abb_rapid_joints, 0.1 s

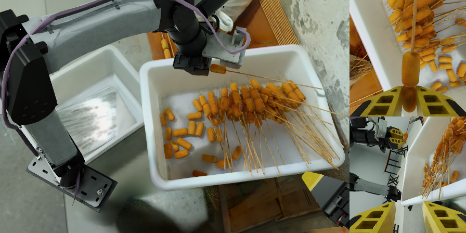R joints 0 39 16 -5 -70 41, 181 -155 193, 31 94 -16, 32 -27 -91, 31. L joints -26 95 85 -61 8 49, 323 124 187, 24 -27 -93, -95 -25 -17, 14. Camera -78 -16 802, 38 21 -90, 47 -88 0
T_ROB_R: MoveAbsJ [-0.2,39.5,16.2,-4.8,-69.6,40.6], vmax, fine, tool0;
T_ROB_R: g_MoveTo 31.4;
T_ROB_L: MoveAbsJ [-26.5,94.6,85.1,-61.0,7.5,48.9], vmax, fine, tool0;
T_ROB_L: g_MoveTo 14.0;

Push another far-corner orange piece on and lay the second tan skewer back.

T_ROB_R: g_MoveTo 31.8;
T_ROB_L: MoveAbsJ [-24.1,90.9,83.4,-62.9,5.8,35.6], vmax, fine, tool0;
T_ROB_L: g_MoveTo 9.8;
